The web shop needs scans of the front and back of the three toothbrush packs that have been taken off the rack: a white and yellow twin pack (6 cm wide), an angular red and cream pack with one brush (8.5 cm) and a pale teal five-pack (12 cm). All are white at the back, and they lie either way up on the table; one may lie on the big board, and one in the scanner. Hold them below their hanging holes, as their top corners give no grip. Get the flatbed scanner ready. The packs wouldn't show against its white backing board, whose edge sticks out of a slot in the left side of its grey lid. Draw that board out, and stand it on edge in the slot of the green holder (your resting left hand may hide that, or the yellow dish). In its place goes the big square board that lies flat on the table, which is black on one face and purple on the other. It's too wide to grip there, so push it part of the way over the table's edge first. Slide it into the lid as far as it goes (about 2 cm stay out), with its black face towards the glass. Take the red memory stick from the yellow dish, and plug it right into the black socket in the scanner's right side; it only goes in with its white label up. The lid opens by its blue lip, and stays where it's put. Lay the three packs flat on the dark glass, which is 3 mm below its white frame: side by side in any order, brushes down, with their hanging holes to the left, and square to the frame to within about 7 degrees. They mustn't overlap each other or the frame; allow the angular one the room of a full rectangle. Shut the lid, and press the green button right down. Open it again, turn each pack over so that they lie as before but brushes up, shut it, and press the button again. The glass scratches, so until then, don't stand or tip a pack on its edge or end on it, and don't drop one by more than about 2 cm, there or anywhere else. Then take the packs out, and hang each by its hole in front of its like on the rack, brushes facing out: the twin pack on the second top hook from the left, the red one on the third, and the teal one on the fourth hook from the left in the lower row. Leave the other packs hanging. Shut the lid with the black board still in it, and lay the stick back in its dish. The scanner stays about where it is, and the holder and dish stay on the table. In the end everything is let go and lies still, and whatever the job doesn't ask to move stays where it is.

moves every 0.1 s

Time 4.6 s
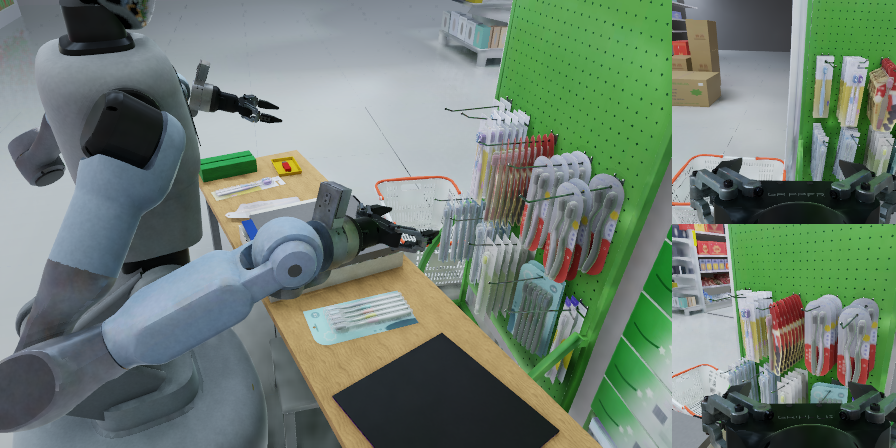C533 R536616438571525566568500427104e404627356 L467622582594529516517499402104e322628524

R499503493498498501500 L493502502500501502500
R497506486496496503500 L486504503500502504500
R495513468491493506500e503458462 L469509508500503509500e469461511
R492519454487490508500e504441452 L455512511499504513500e460445512
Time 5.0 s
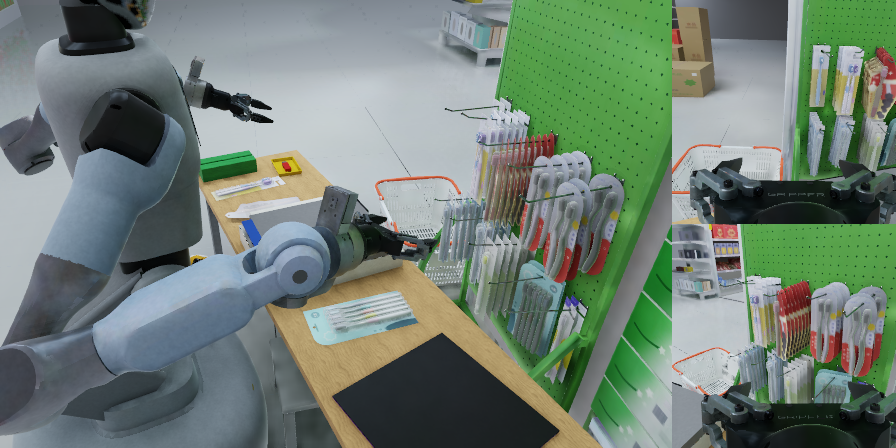C533 R533619430563534570575499434104e405618348 L459624583592536512513499401104e316620526

R492525441483488510500 L442517515500505517500
R491527436483487511500 L436518517500505518500
R493526433482487510500e517441470 L435517520500505518500e471435504
R492526433482487511500e521442475 L435516520500505518500e475431506
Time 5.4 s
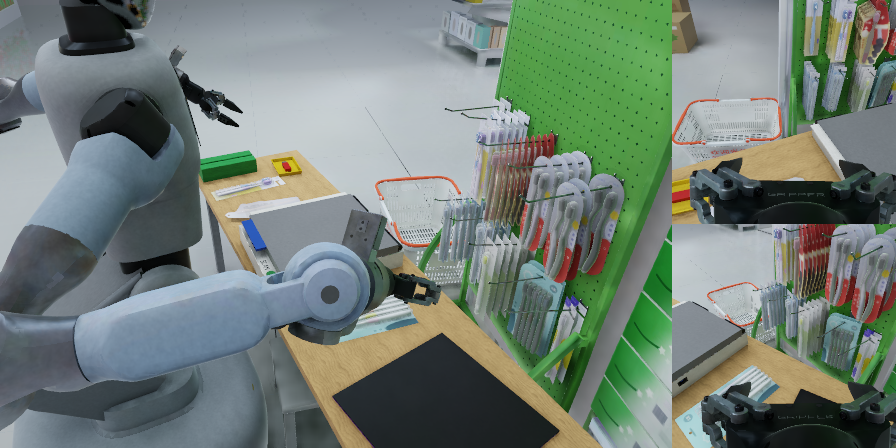C533 R528629406540559570588497452104e411595334 L434630588582557504504501400104e303597528

R492525437483488511500 L434518518500505519500
R494522442485490510500 L434517518500505519500
R496515459490493507500 L440514517500505517500e493450506
R498508475494496504500 L446513516500505515500e496453507
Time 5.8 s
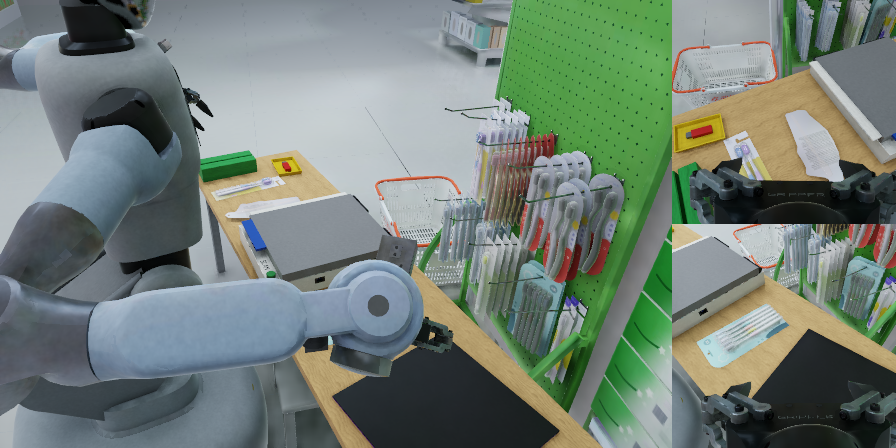C533 R525636388524574562593500464104e418583329 L412636594568574498496501400104e299578529

R499504489497498502500e505483497 L461511510500503511500
R501501496e502484497 L475506507500501507500
R500502498 L489502502500501503500
L496501502e500493502
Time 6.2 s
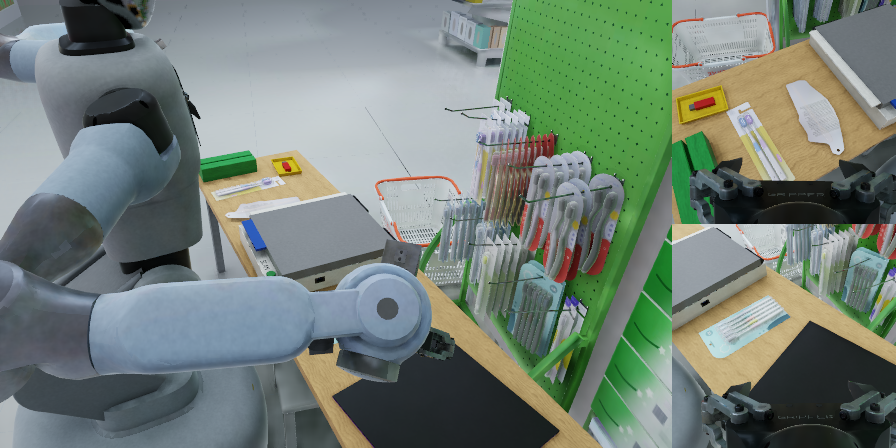C533 R525637385521577561594501466104e420578328 L400639597559581496493501400104e298570530

Le500494503
hold
hold
hold
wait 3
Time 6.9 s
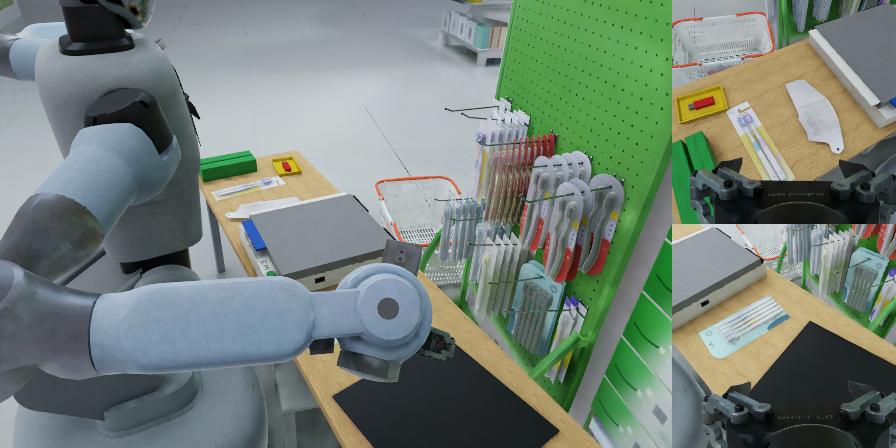C533 R525637385521577561594501466104e420578328 L400639597559581496492501400104e298569530

L503503496503501499460
L505506493506503497460
L510514481512506494460
L515520474519507491460
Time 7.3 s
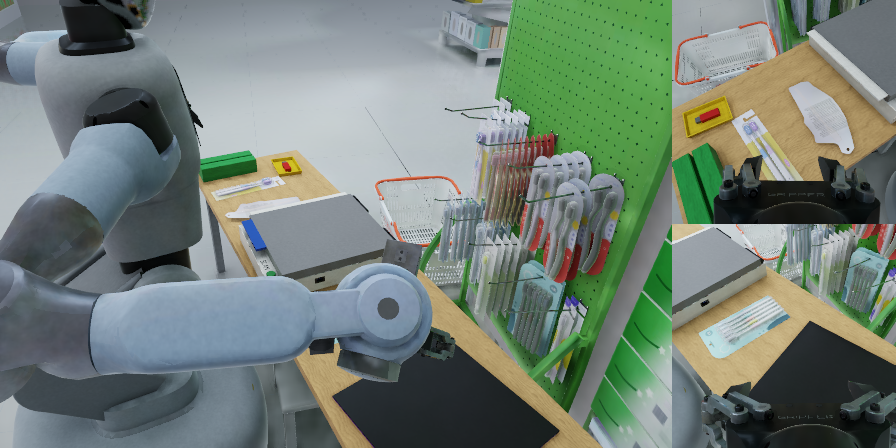C533 R525637385521577561594501466104e420578328 L402642596562578503488513402063e297571524

L521524463522509489464
L524525459523511488477
L525526458523511487491
L524526459523510487500
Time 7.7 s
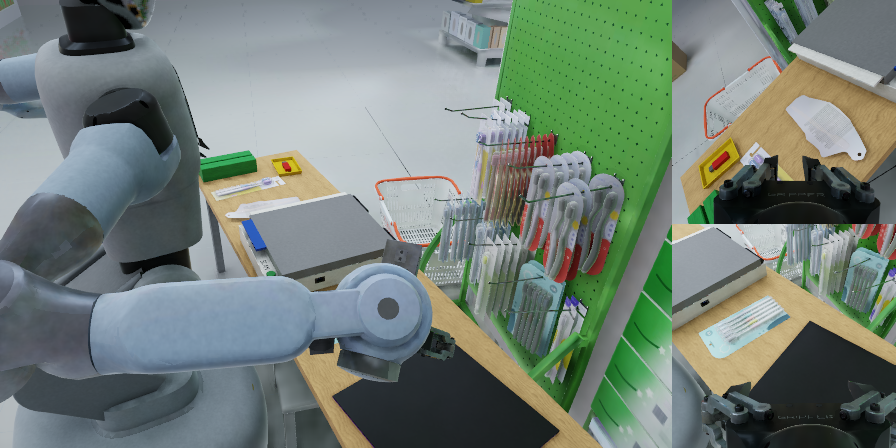C533 R525637385521577561594501466104e420578328 L410653582577561520478554419027e298582498

L524526459522510487500
L525526461522510487500e516527461
L524527464523509486500e519530468
L521529462522509487500
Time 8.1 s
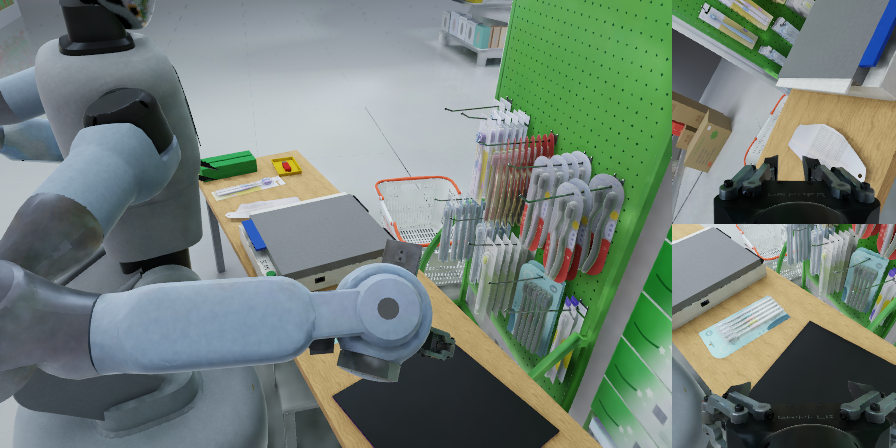C533 R525637385521577561594501466104e420578328 L420662566590537525480584449027e305594481

L521529464522509487500
L522528467523509487500e524539488
L523530467524509487500e514533509
L523533461525511487500
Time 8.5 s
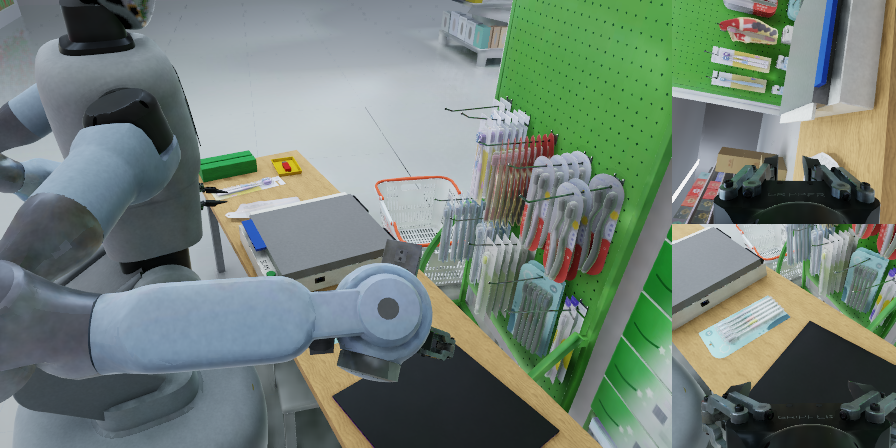C533 R525637385521577561594501466104e420578328 L428672552597511520492599486027e314609476

L524528470518508490500
L525521484511505494500e500521534
L522508495506502497500e492508536
L517504497
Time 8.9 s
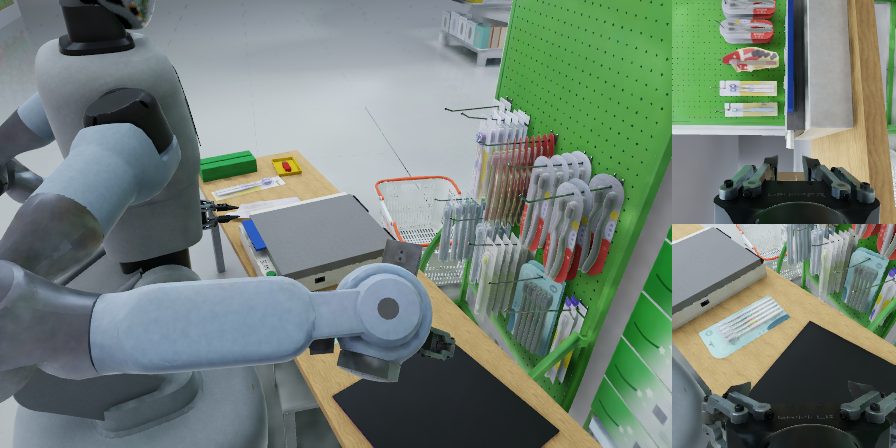C533 R525637385521577561594501466104e420578328 L436678547599500515500600501027e315617486

L510502497
L505499500e498500507
L502499500e497499507
L501500498
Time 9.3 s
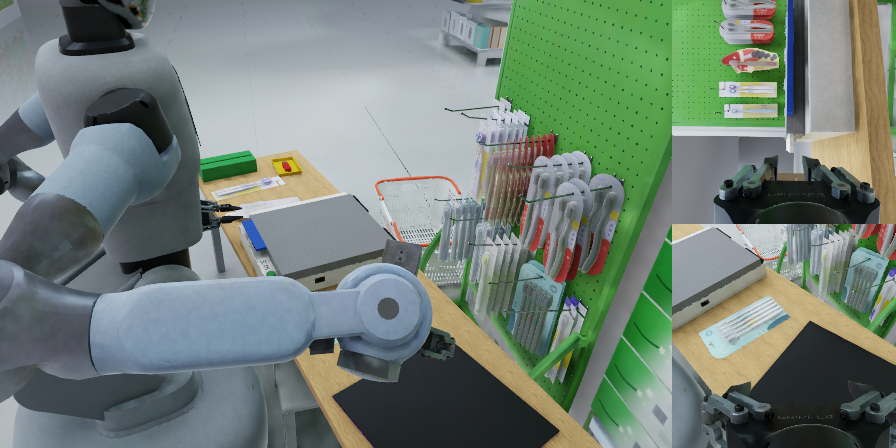C533 R525637385521577561594501466104e420578328 L438678546599500515500600501027e314618489

hold
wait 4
L509501501
L518501502
L523498502e498506524
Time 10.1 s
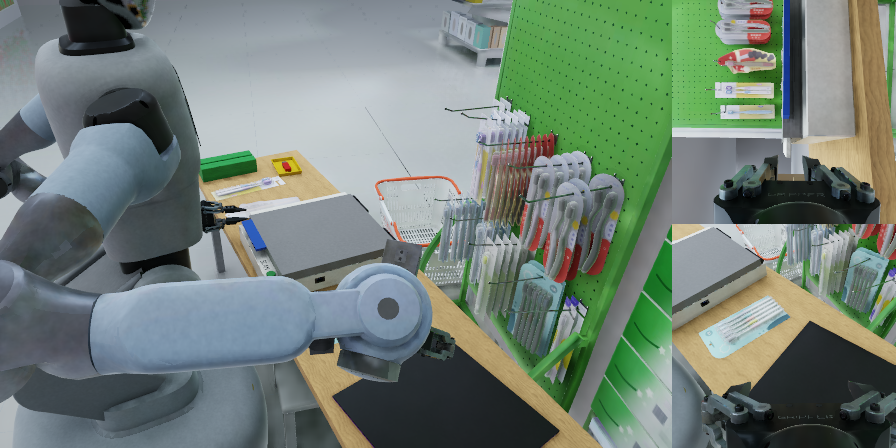C533 R525637385521577561594501466104e420578328 L442679547599501515499600501027e315619490

L523498502499501499500e495504531
L523500497
L523499500
L516498502e500504519
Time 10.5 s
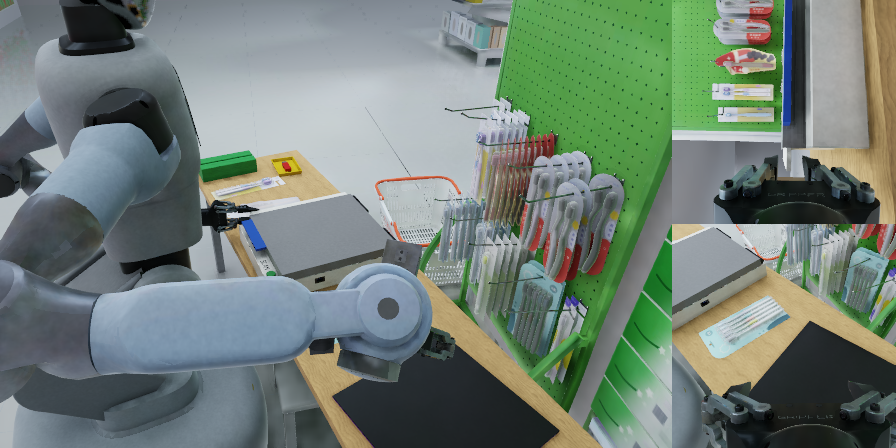C533 R525637385521577561594501466104e420578328 L450679547599501514499600500027e315622497

L510498501e496499522
L505500498500501500473
L502499498500500500473
L501499500501500500484
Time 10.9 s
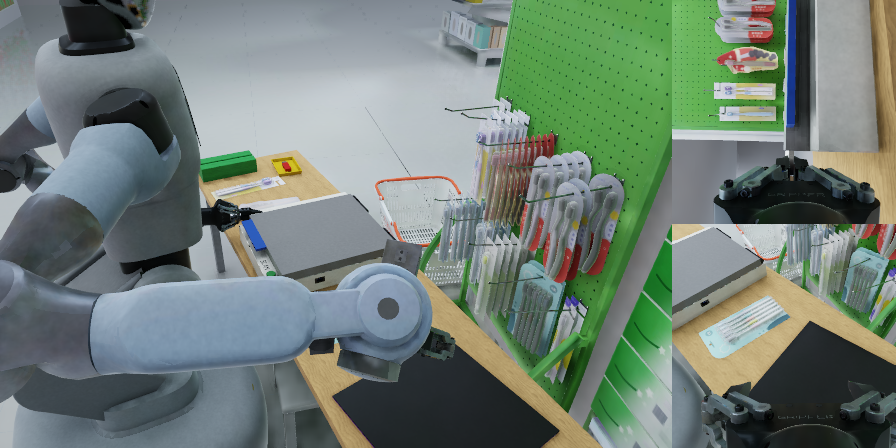C533 R525637385521577561594501466104e420578328 L452678547599500514500600500005e315622502

hold
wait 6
L497500508
L493500515
L488500527
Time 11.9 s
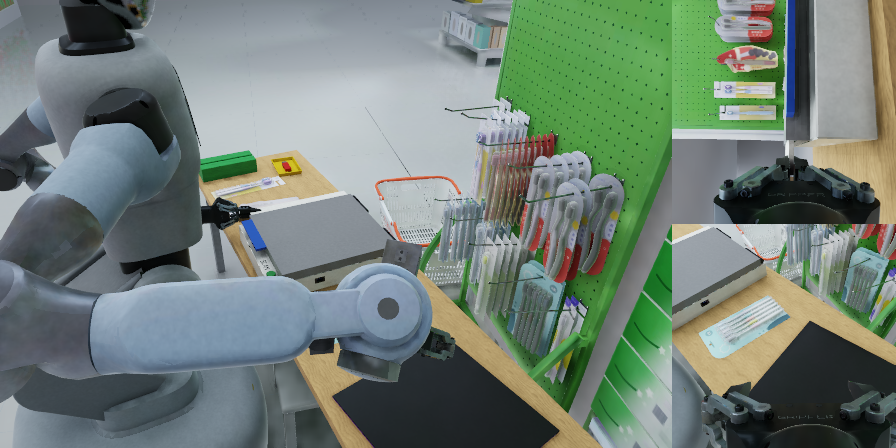C533 R525637385521577561594501466104e420578328 L451678550599500513500600500005e314621505

L486500533e495494525
L484500538e495494529
L483500539
L483500540
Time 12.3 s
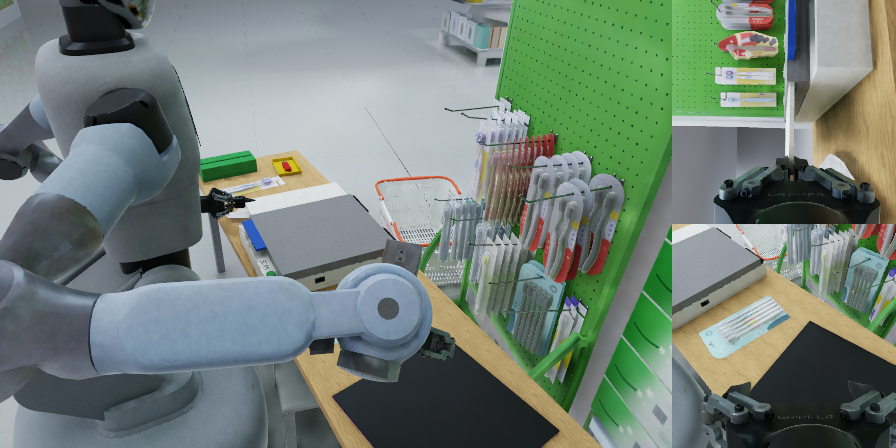C533 R525637385521577561594501466104e420578328 L445678563599500513500600500005e313619513

L482500541
L482500541
L483500541
L483500541
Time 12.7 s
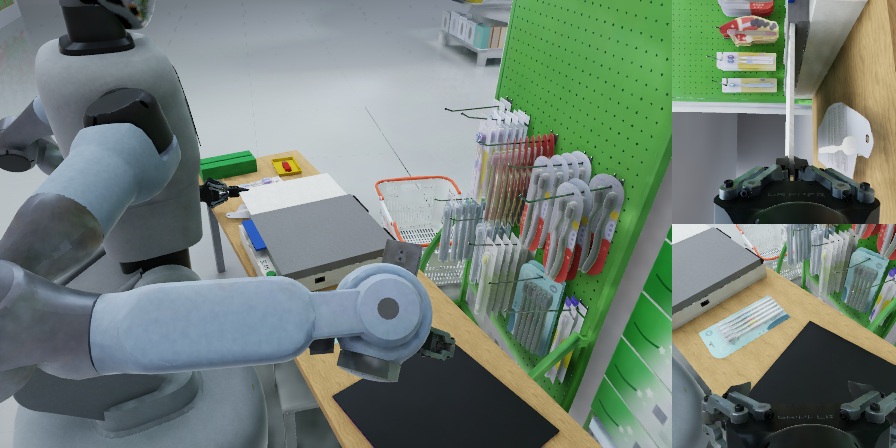C533 R525637385521577561594501466104e420578328 L438678580599500513500600500005e314618523

L482500541e501491532
L482500542e502489536
L483500540
L483501538
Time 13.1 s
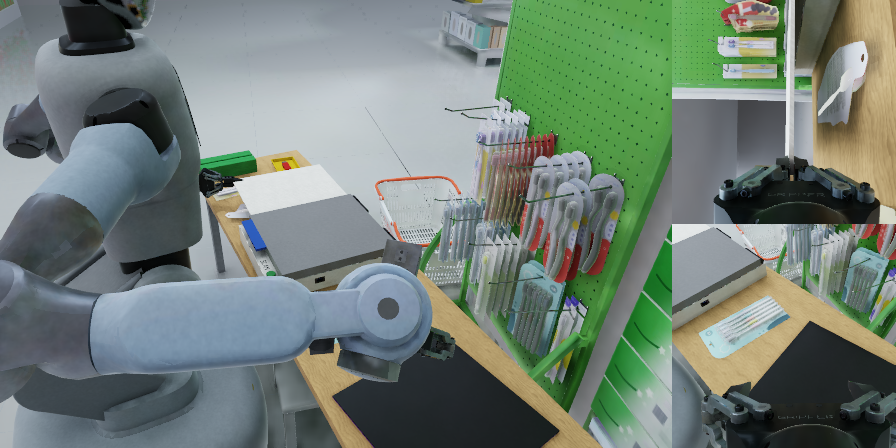C533 R525637385521577561594501466104e420578328 L431678596599500513500600500005e315615536

L482500540
L482499543e508489535
L482499543e510486539
L481482535505500503496
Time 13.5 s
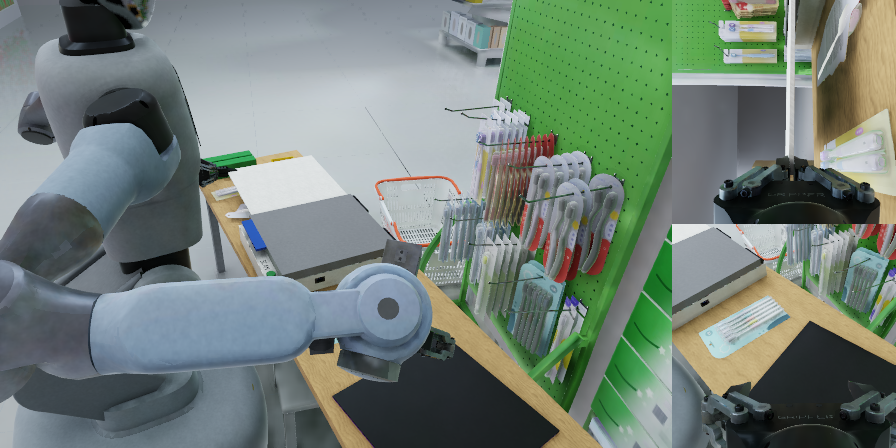C533 R525637385521577561594501466104e420578328 L424677612599501514498600502005e318610547

L479466529509500505496
L478450528514500506496
L478443526515500507496e482439514
L478441523516500507496e484438510
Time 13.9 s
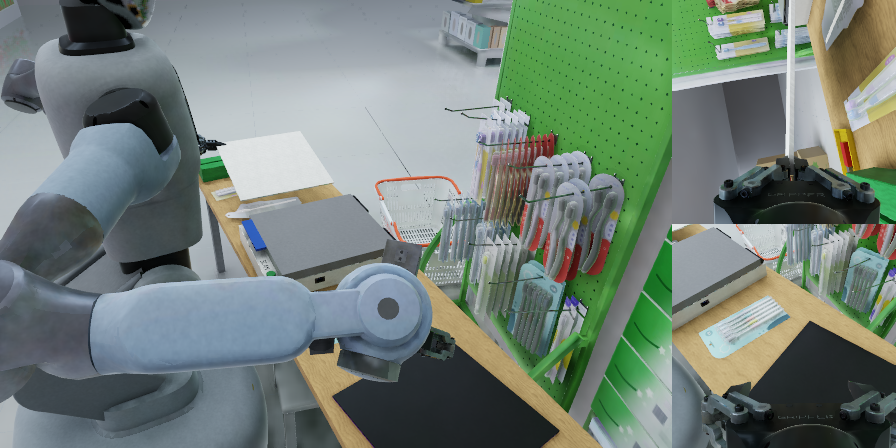C533 R525637385521577561594501466104e420578328 L416661623599507516490598518005e312594552

L479443519516502508496
L478443518516501508496
L479442518517500508496
L479440516519500508496
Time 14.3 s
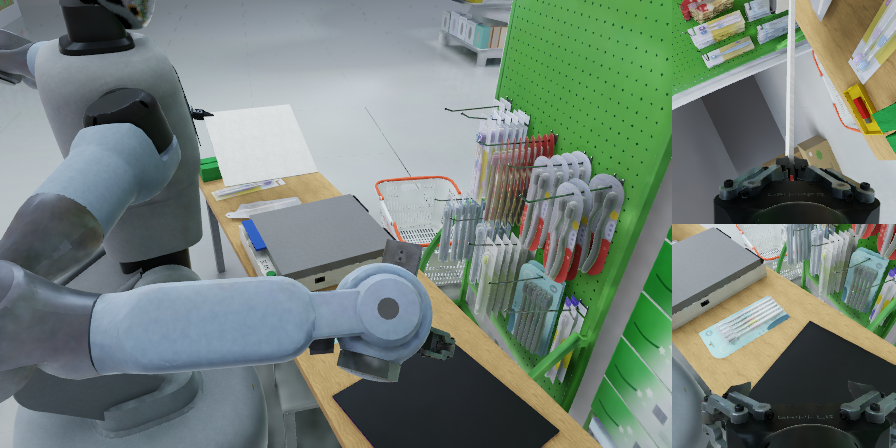C533 R525637385521577561594501466104e420578328 L406637632597517517477587544005e306575548

L479438515521500509496
L481440512522500510496
L482443508523500510496
L484448503524501510496
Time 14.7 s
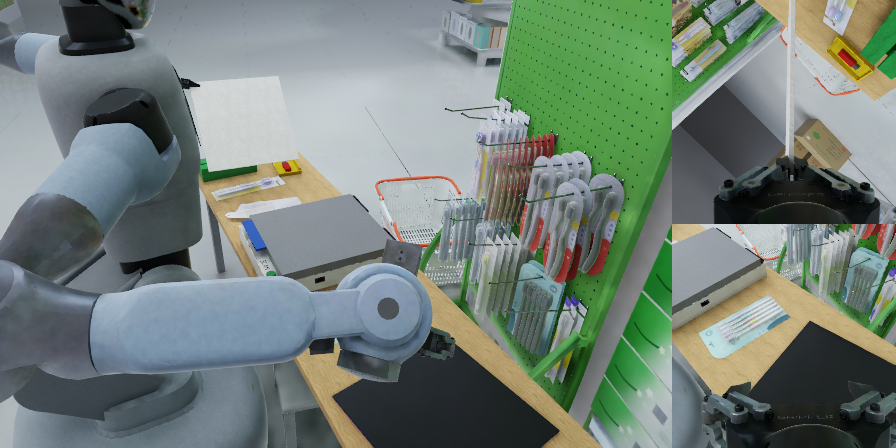C533 R525637385521577561594501466104e420578328 L398618636594524523467567566005e301565539

L484453501524501511496
L486463497524500511496
L488469494524500511496e492501468
L490480490524501511496e493508468
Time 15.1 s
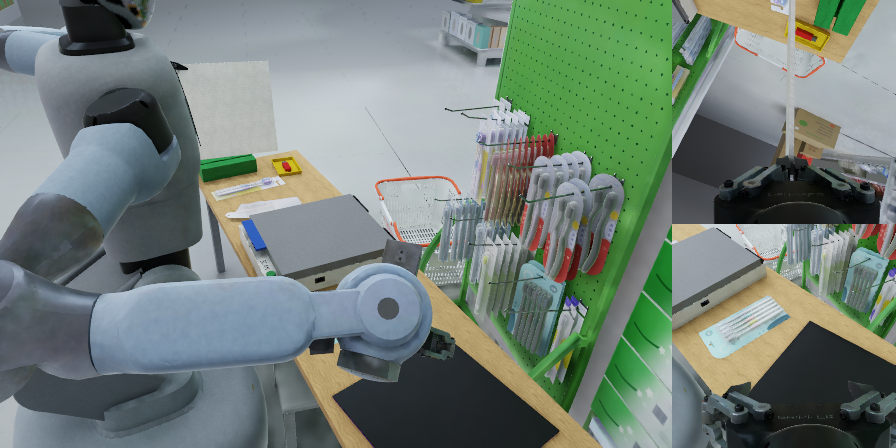C533 R525637385521577561594501466104e420578328 L390603636589532534457529586005e298561525

L491482491525501509496
L494495490519501508496
L496502491515501506496
L500512494508501503496e499513490
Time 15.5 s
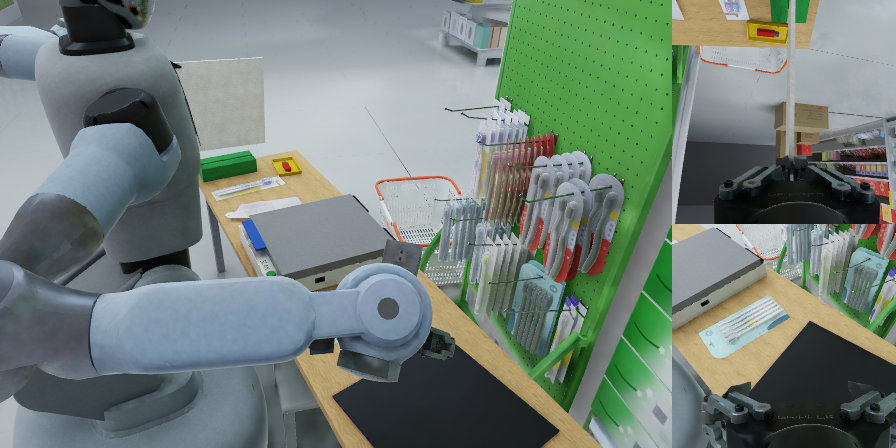C533 R525637385521577561594501466104e420578328 L387602633586532541456501590005e296563516

L501519497e499514497
L503510498
L502502499
L502498500
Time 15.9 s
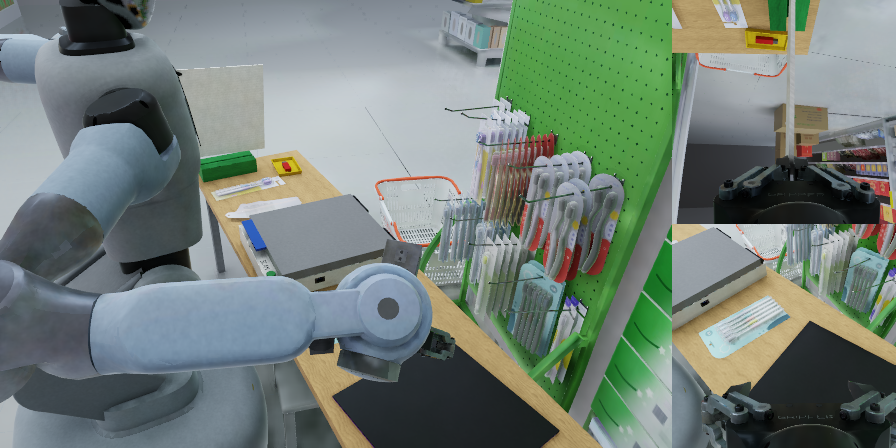C533 R525637385521577561594501466104e420578328 L386607632585532542456499590005e296566516

L502498500
L502497500
L502497500
L501498500
L501498500
L502498500
L502498499
L502498499
L501498500
L501498500
L501498499
L502498499
L502498499
L502500499
L502503498
L502505498
L502505498
L501505499
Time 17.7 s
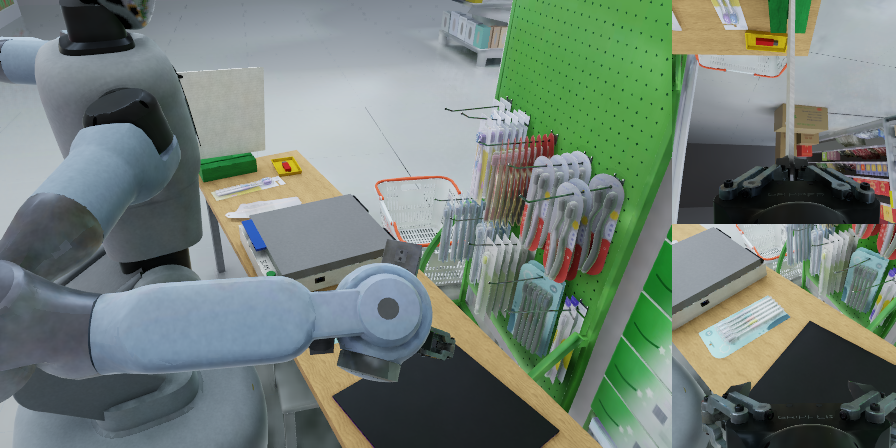C533 R525637385521577561594501466104e420578328 L387609632585531542456499590005e296567516

L501506499
L501507499
L501507500
L501507500
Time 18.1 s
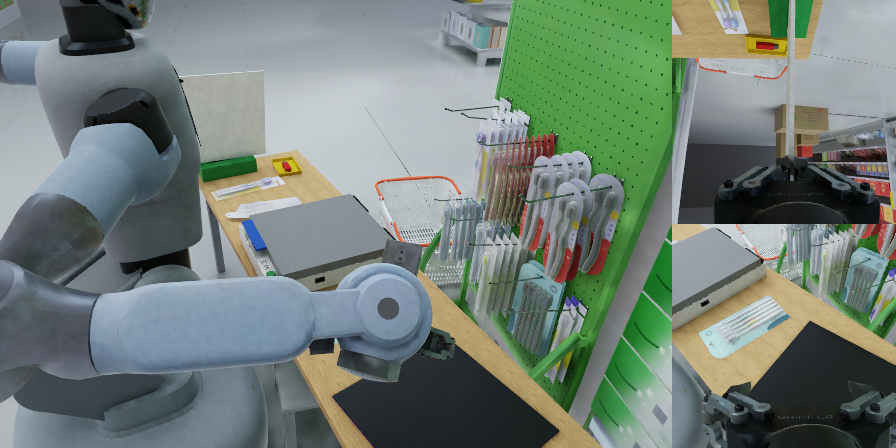C533 R525637385521577561594501466104e420578328 L387613632585531542456499590005e296568516

L501507500
L501504500
hold
L502498500
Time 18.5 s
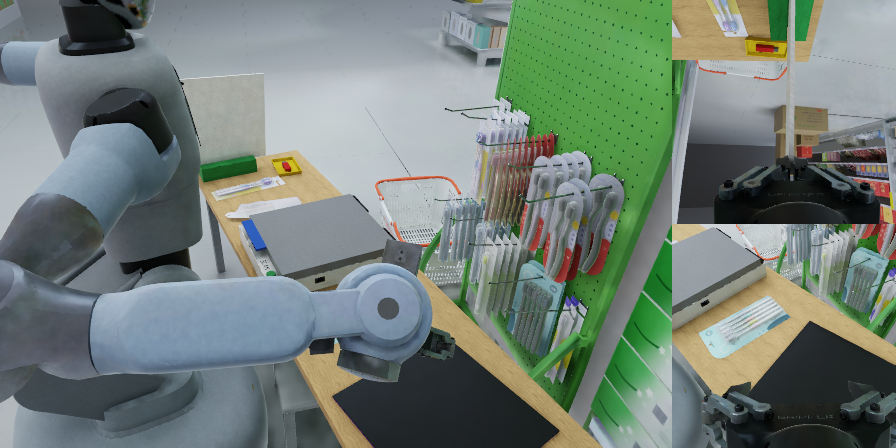C533 R525637385521577561594501466104e420578328 L387614632585531542456499590005e296569516

L502498500
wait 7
L498505498500500499496
L495511497501500498496
L493515496
L492516497500500498496
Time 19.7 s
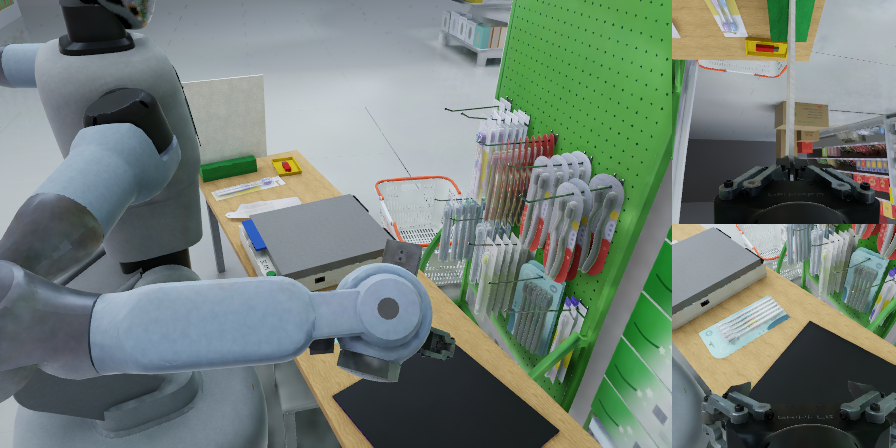C533 R525637385521577561594501466104e420578328 L386617631586529542457499590005e296571516

L493515497501500497496
L492516497
L494512497
L497508498
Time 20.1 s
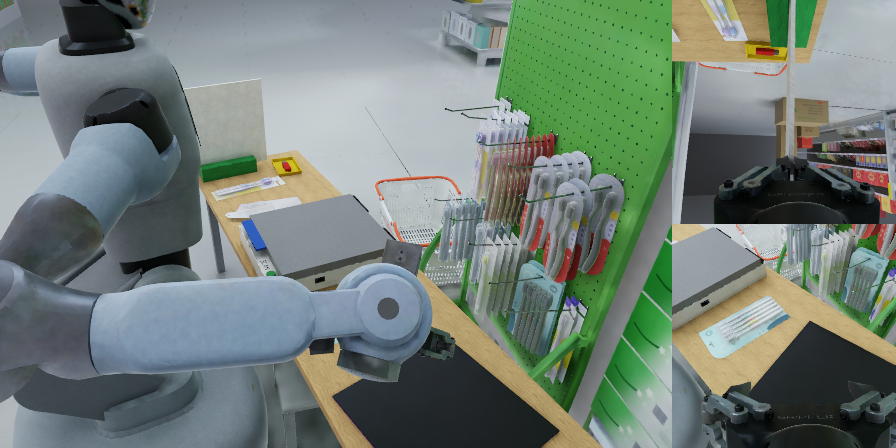C533 R525637385521577561594501466104e420578328 L384622630587526542457499590005e296574515

L499505499500500500526
L498503499500500500526
L498503499500500500520
L498503499500500500506
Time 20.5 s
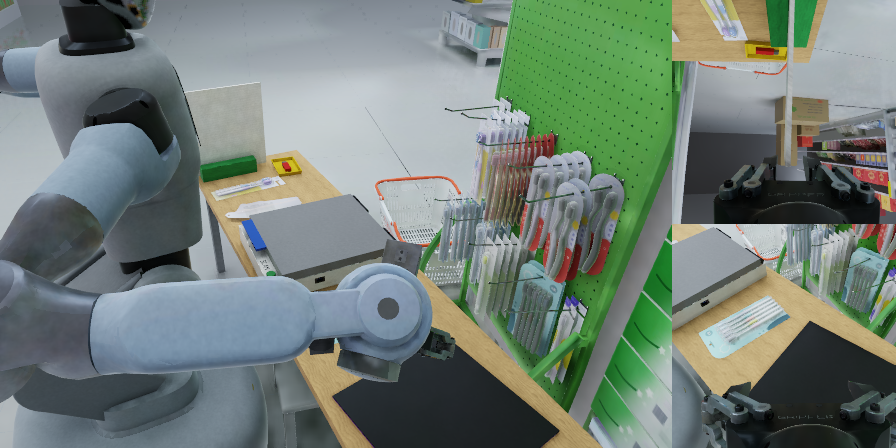C533 R525637385521577561594501466104e420578328 L384622630587525542457499590029e296575515

L498503499
L498502499
L498502499
L498502499
L498502499
L498502499
L499502499
L499502499
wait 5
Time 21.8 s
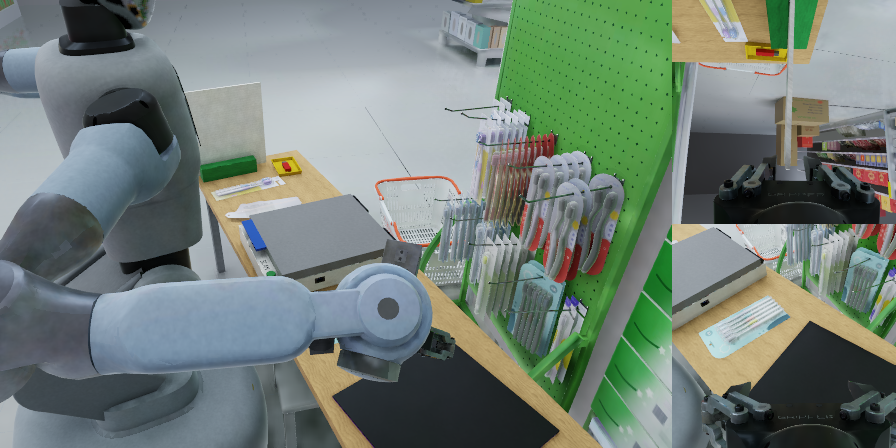C533 R525637385521577561594501466104e421577328 L384623630587526542457499590030e296575514

R505504503498498499460 L496499498
R511508506496495499460 L492498496
R524519513491489498460 L481494492
R536529517487485497460 L473491488
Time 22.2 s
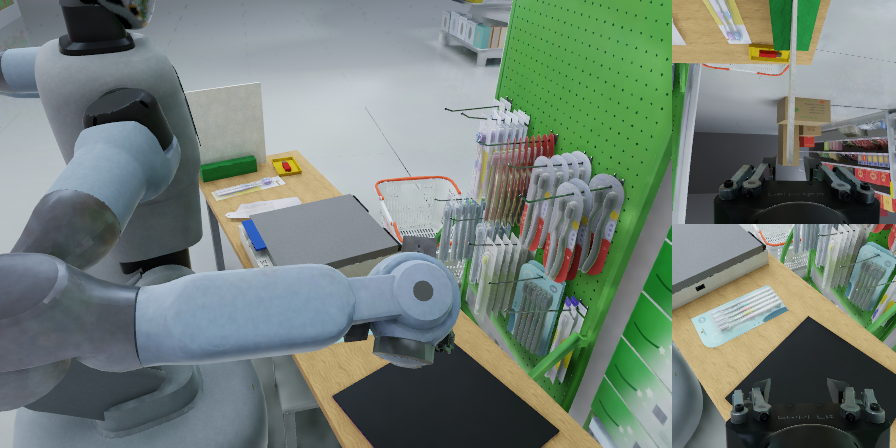C533 R533642389517582555597495477057e433575328 L379622627587526541457500590030e296574511

R543535522485481496460 L468490487
R547538521484480496460 L468490487
R548539521483480497465 L477492492
R548539520482480496478 L485495496e500490494
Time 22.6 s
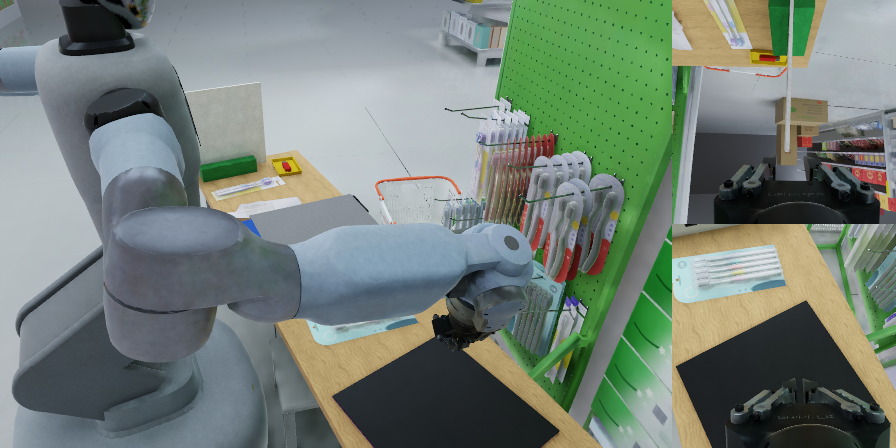C533 R550655398509591541599488505008e462568333 L369619623587526542457500590030e296572505

R548539520483480496492 L494497498e500492499
R548539520483480496500 L497500499
R550539518482480496500
R550539519482480496500
